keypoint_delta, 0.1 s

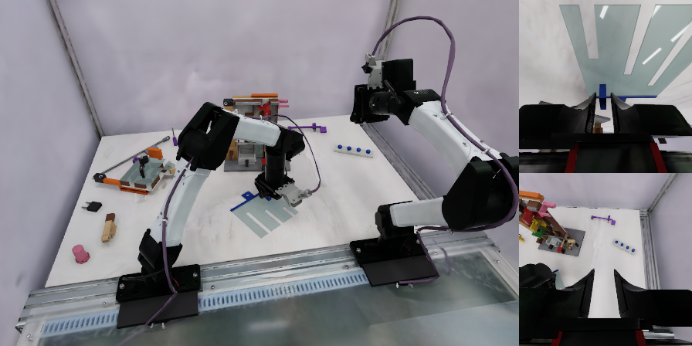R 293 455 823, -19 44 88, 98 0 21, 38. L 25 708 757, 1 100 0, -76 0 -66, 28. Camera 727, 0 63 77, 100 0 0

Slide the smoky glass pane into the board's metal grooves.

R500500500496500499504500501 L501497499519499519478500483
